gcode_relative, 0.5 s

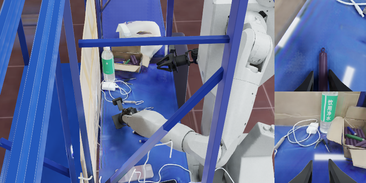R 298 -254 113, 97 0 -25, 0 -100 0, 23. L 516 41 14, 27 -60 -76, -91 -41 0, 22. Camera 503 1522 1564, -4 -74 -68, -100 5 0

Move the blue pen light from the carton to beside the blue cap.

T1 G91 G1 X50.1 Y-14.9 Z-9.4 A-1.1 B4.7 C-0.8 S31.1
T2 G91 G1 X-27.1 Y29.4 Z36.7 A-0.6 B-0.1 C5.1 S23.2
